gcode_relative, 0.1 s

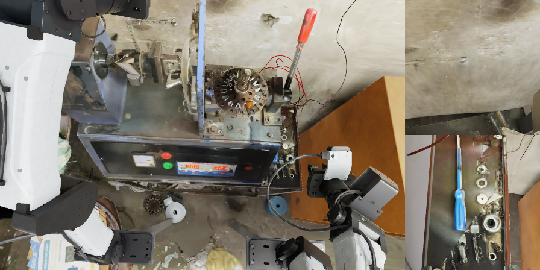R 231 -312 42, 65 -1 -76, 4 -100 5, 35. L 482 136 362, 73 -13 -67, -16 -99 1, 0. Camera 117 -1 710, 28 1 -96, 5 -100 0

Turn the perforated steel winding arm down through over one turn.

T1 G91 G1 X-0.1 Y-0.7 Z0.8 A0.1 B-0.1 C-0.2 S35.2
T2 G91 G1 X1.8 Y-0.1 Z-7.4 A-0.1 B0.9 C0.0 S0.0
